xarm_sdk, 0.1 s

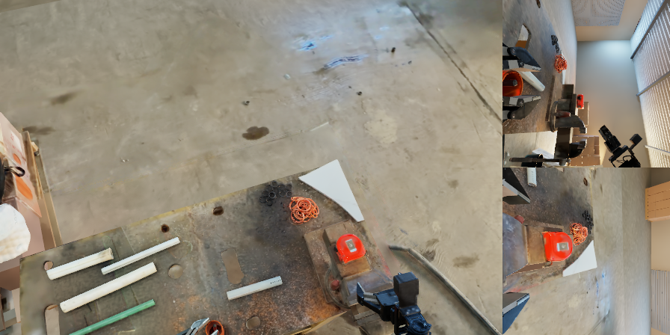R 355 -338 245, 79 19 -58, 24 -97 0, 107. L 239 109 113, 66 -75 6, -75 -66 0, 34. Camera 80 -5 1337, 49 1 -87, 2 -100 0
right.set_servo_cartesian([355.1, -337.9, 244.6, 179.8, -54.6, 13.8])
right.set_gripper_position(850)
left.set_servo_cartesian([239.2, 108.8, 113.2, 4.6, -86.7, 127.1])
left.set_gripper_position(270)

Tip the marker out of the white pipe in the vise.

left.set_servo_cartesian([238.1, 110.3, 116.2, 6.1, -86.7, 125.8])
left.set_gripper_position(356)
